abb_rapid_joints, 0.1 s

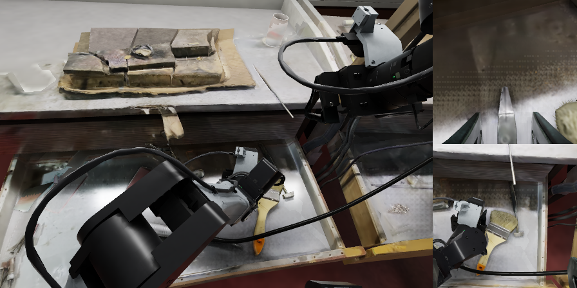R joints -13 77 98 -84 -6 -12, 275 -275 368, 46 1 -89, 1 -100 0, 98. L joints -58 138 83 3 -27 -32, 348 -191 15, 67 -23 -71, -31 -95 2, 38. Camera 57 -2 622, 55 -20 -81, -20 -97 10
T_ROB_R: MoveAbsJ [-13.0,77.4,98.4,-84.2,-6.4,-12.1], vmax, fine, tool0;
T_ROB_R: g_MoveTo 98.2;
T_ROB_L: MoveAbsJ [-58.2,138.1,82.5,2.9,-26.7,-31.7], vmax, fine, tool0;
T_ROB_L: g_MoveTo 37.9;

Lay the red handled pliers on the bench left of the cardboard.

T_ROB_L: MoveAbsJ [-58.3,138.9,82.7,3.2,-26.4,-31.9], vmax, fine, tool0;
T_ROB_L: g_MoveTo 37.6;
